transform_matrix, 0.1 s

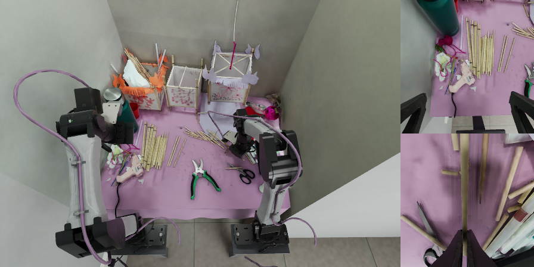R 332 -182 37, -3 -1 -100, 70 -71 -1, 4. L 272 274 307, 45 0 -89, -2 -100 -1, 90. Camera -117 10 932, 53 -2 -85, -1 -100 1
right matrix: 0.710 0.703 -0.028 0.332 0.703 -0.711 -0.008 -0.182 -0.026 -0.014 -1.000 0.037; gripper: 0.004
left matrix: 0.891 -0.016 0.454 0.272 -0.018 -1.000 0.001 0.274 0.454 -0.009 -0.891 0.307; gripper: 0.090

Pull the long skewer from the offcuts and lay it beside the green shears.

right matrix: 0.845 0.534 0.002 0.322 0.534 -0.845 -0.003 -0.127 0.000 0.004 -1.000 0.068; gripper: 0.000
